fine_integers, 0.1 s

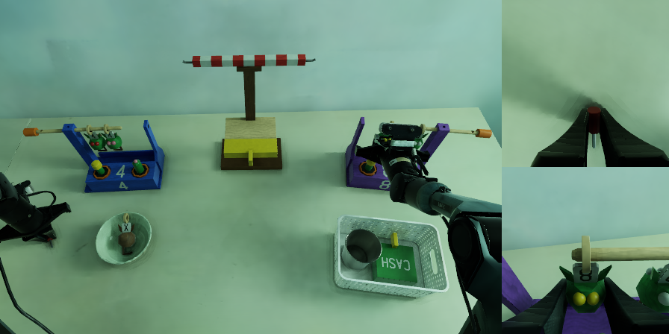R 539 -341 111, 91 -12 -41, -12 -99 0, 36. L 334 498 13, 0 0 -100, 50 -87 0, 12. Camera 16 -12 766, 56 1 -83, 0 -100 -2
53869,-34089,11119,25738,-1580,16671,3571,33438,49788,1258,-30326,-8115,-34,1217

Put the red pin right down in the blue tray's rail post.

53720,-34509,11112,25738,-1580,16671,2936,33664,49826,2625,-30220,-8071,-324,528
